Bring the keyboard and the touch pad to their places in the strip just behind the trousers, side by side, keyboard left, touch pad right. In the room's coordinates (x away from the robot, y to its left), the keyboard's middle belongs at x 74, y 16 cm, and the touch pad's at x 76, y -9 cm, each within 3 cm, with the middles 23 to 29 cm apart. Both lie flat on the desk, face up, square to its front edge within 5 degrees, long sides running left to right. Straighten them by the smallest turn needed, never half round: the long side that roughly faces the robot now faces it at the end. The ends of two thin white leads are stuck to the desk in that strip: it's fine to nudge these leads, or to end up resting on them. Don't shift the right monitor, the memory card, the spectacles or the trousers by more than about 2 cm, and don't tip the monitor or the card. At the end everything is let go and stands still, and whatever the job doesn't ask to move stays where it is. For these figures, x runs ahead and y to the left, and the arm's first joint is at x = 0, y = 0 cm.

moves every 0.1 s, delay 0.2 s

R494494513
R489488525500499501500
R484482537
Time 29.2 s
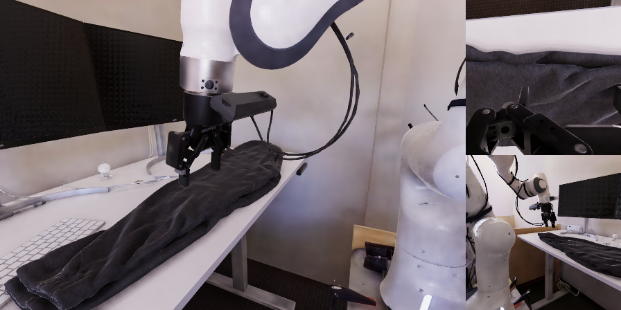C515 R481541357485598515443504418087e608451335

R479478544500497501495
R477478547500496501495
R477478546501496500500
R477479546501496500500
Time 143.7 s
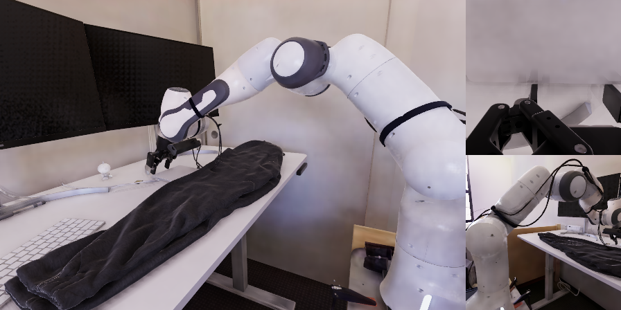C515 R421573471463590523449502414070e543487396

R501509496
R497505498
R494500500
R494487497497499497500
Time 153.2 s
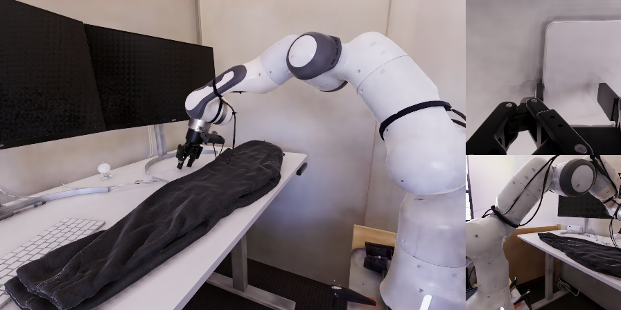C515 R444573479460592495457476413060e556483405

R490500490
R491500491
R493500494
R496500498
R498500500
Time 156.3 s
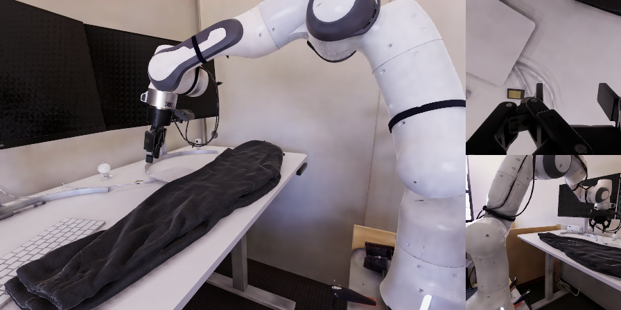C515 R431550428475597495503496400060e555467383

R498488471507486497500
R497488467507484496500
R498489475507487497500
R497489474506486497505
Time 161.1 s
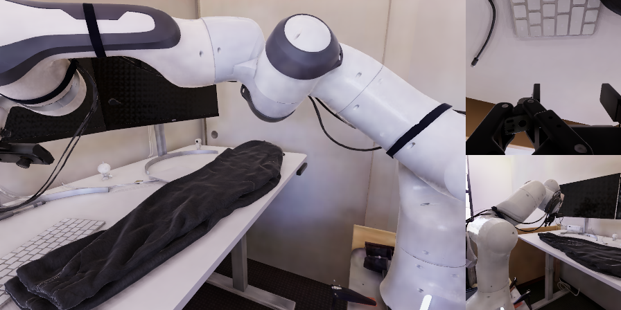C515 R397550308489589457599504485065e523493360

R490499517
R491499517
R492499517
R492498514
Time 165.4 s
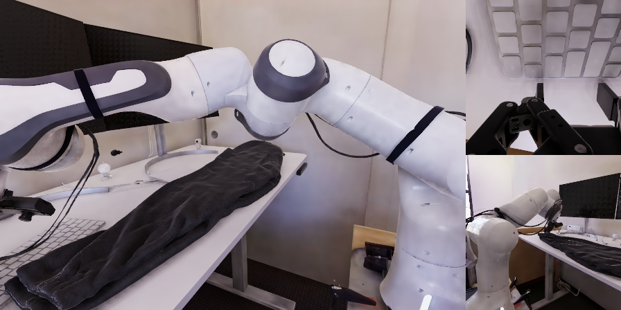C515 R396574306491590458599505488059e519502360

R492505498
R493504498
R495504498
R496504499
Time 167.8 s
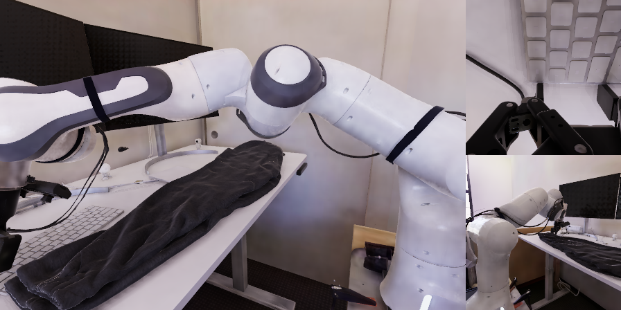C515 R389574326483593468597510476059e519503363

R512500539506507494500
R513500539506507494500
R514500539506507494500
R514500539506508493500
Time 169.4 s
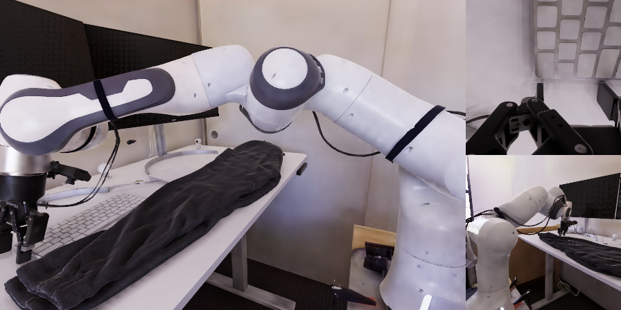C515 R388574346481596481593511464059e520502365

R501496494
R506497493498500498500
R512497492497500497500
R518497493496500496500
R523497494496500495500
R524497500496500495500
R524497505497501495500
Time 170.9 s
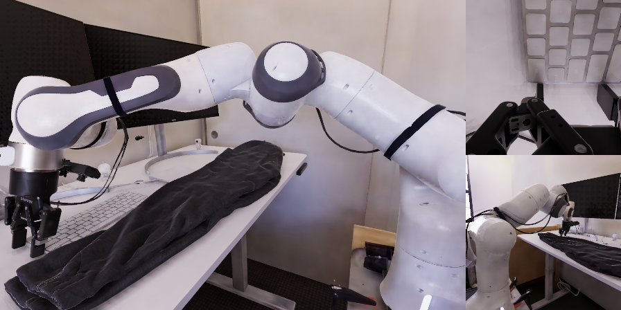C515 R391575351483596479592508462059e522499369

R519496524502506496500
R520496524502506496500
R520497524502506496500
R520497523502506496500
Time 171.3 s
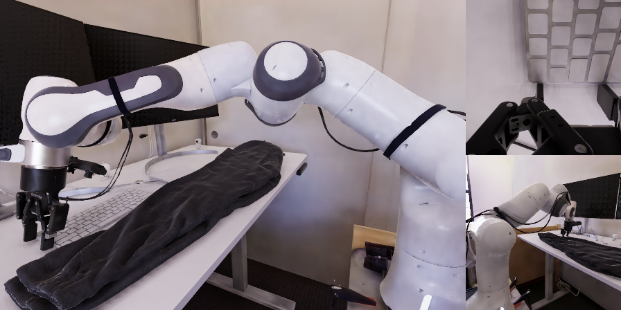C515 R392575357483597481591508459059e523498371

R519497518502505496500
R519497515502505497500
R519497514501504497500
R519497514501504497500
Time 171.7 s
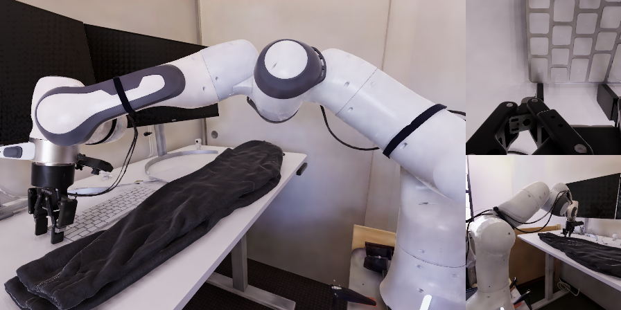C515 R393575362484597483590507456059e524497372

R517497512501504497500
R517498512501504497500
R517498511501503497500
R517498511501503497500
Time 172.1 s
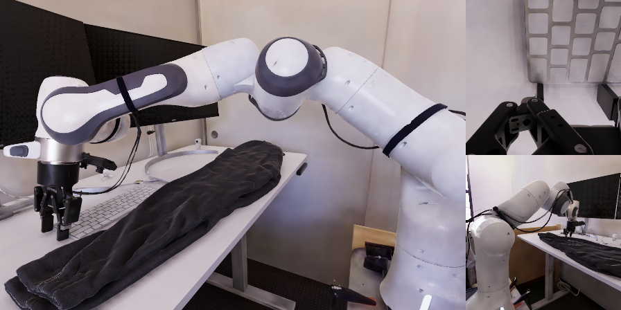C515 R394575365484597484589507455059e524496373

R517498510501503497500
R516498508501503497500
R515498506501503497500
R515498505501503497500
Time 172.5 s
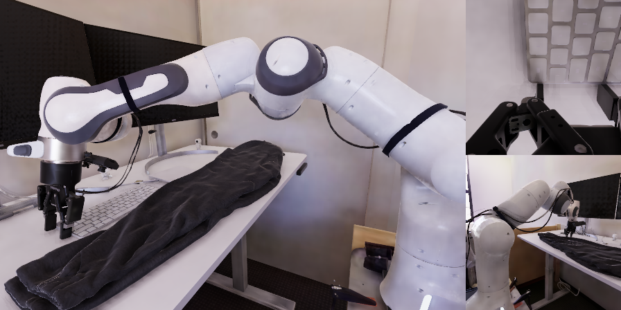C515 R395575367484597484589507455059e525496374

R515498505501503497500
R515498505501503497500
R514498504501502498500
R511498500
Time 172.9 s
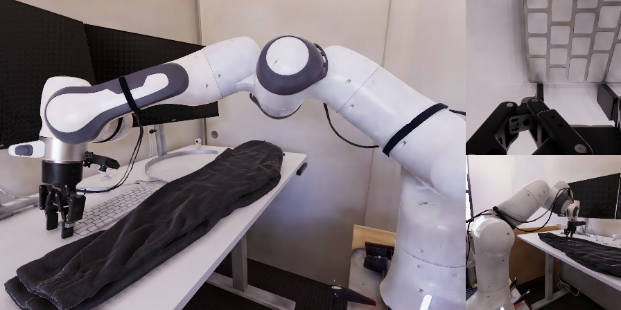C515 R395575368485598485588507454059e525495374

R507498497
R503499495
R500500496
R497501497
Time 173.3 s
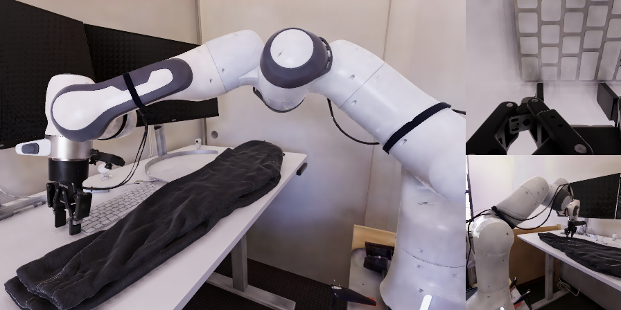C515 R399574369486598486588506452059e527492374

R496500498
R496500499
R496500499
R497500499
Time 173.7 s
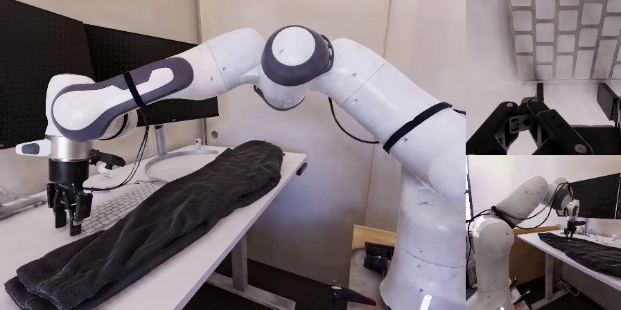C515 R399574368486598486588506452059e528491374

R497500499
R497500499
R497500499
R497500499
R497500499
R497500499
R497501499
R498501499
R498502499
R499502499
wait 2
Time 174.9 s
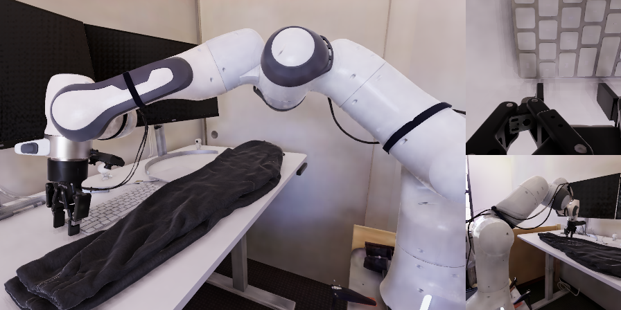C515 R399574368486598486588506452059e527491374

hold
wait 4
R500488497
R498477494
R505458498500505499508
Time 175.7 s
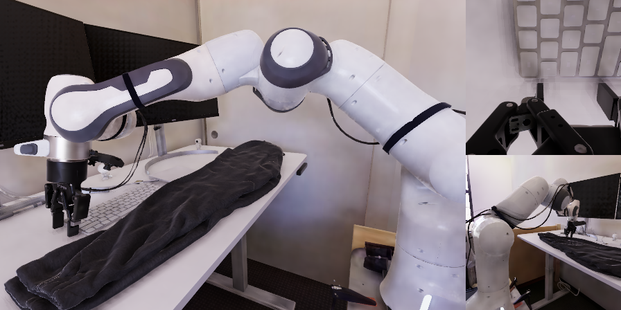C515 R398574368485598486588506453059e527492374

R514444503500511499508
R525436512500518498511
R535432519500522498500
R543440524501525497507
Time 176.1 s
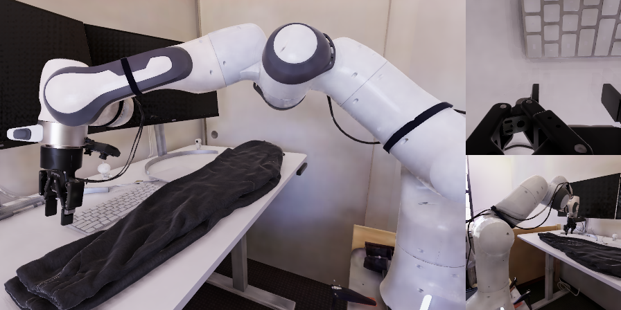C515 R397564367483597485586507449067e528489373

R548450528501527497500
R551463528501528496500
R551472529500529496500
R550477529500530497500
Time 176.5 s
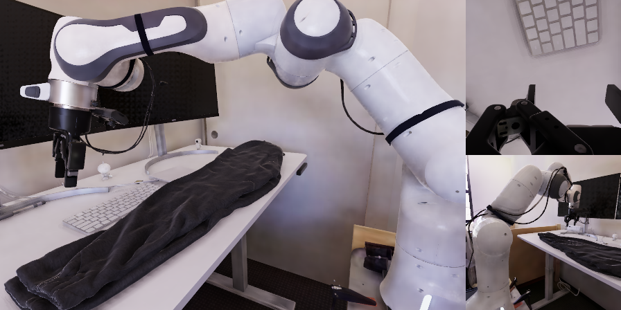C515 R403544373480597487572506431074e536478373

R549479530501530498500
R547480530501530499500
R546479529501530499500
R545479529501530500505
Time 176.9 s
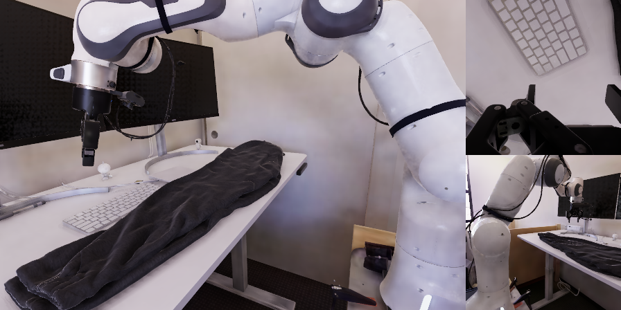C515 R412536381479597491552503415074e546469372

R544479529501530500505
R544479529501530500505
R544479529500531501500
R544479528500531501500
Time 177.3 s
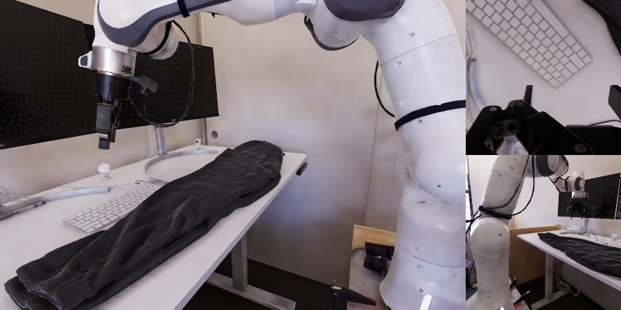C515 R421528389478598496528502404080e554462369

R544479528500530500500
R544479527500530500500
R544480527500530500500
R545480526499530499500
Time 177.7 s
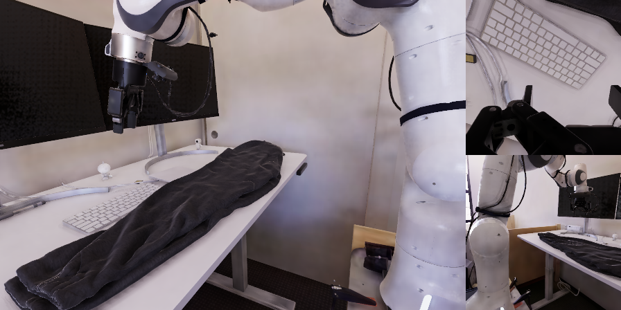C515 R430520397477597501500501400080e562457366

R546480525499530499500
R546480525498530499505
R545480525498530499505
R536488517499522499500
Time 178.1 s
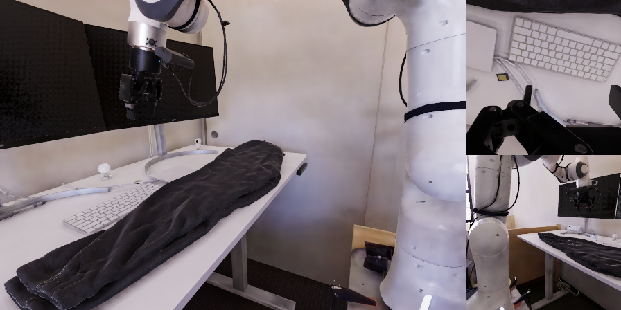C515 R438513405477597507474500404081e568455363

R527495509499515498500
R520502502500509498500
R516505500500506498500
R514506501500505498500
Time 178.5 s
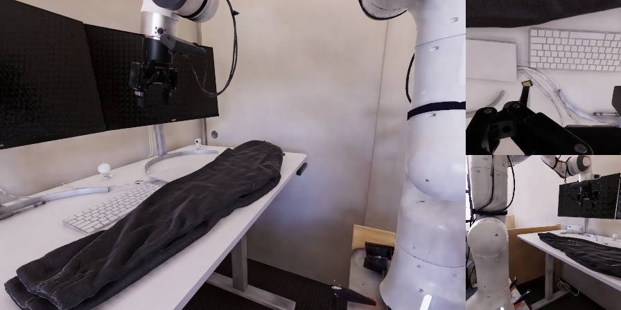C515 R444507411478597509457499410085e571453361

R514505501500504498500
R513503501501503499500
R510501501
R506500501
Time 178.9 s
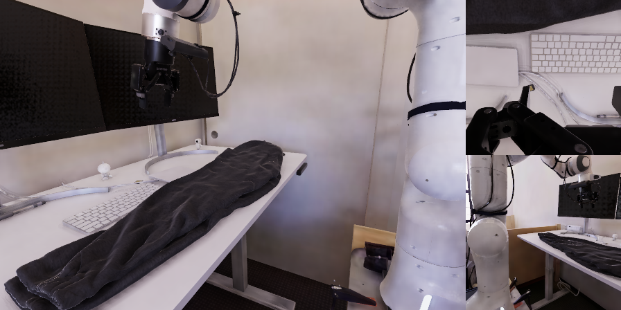C515 R446509410479597509454499411085e572453361

R502500501
hold
R497501502
R496500502
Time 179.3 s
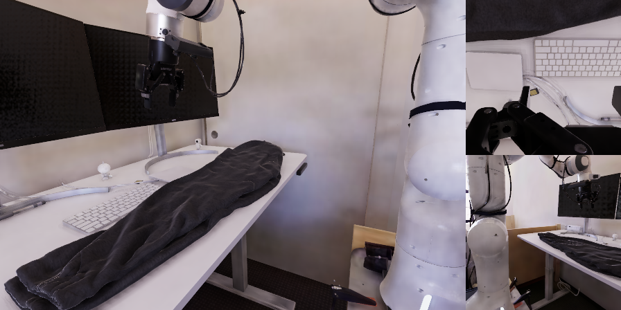C515 R449509410480598510452500412085e574452359

R495500502
R495500502
R496500502
R497501501
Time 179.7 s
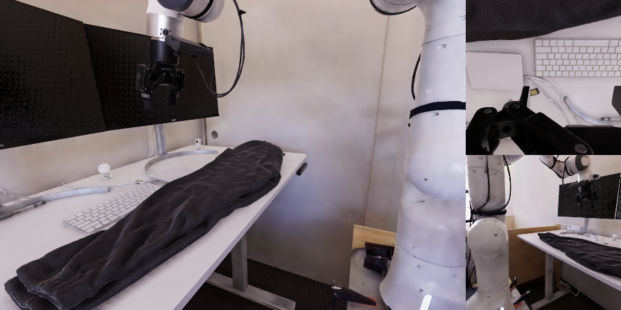C515 R449509410480597511452500412085e574452359

R497501501
R498501501
R498501501
hold
hold
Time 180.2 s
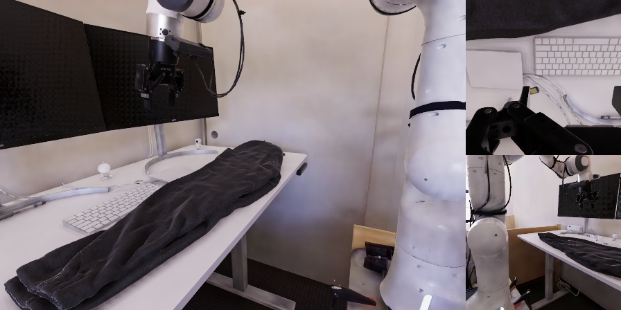C515 R448509411479597511452500412085e574452359

hold
hold
hold
hold
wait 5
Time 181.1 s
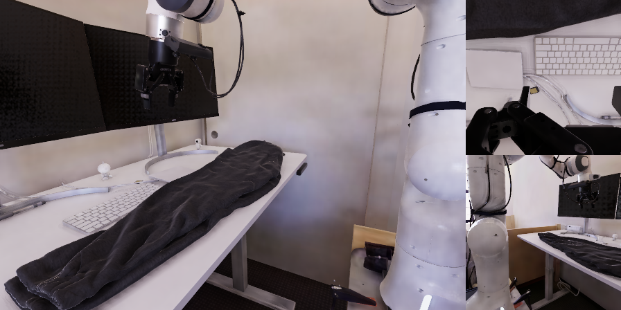C515 R448509411479597511452500412085e574452359

hold
hold
hold
hold
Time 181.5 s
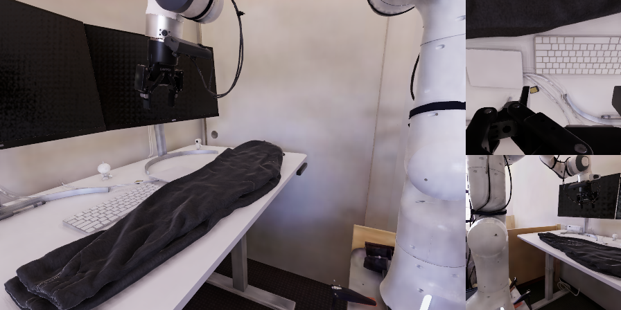C515 R448509411479597511453500412085e574452360

done
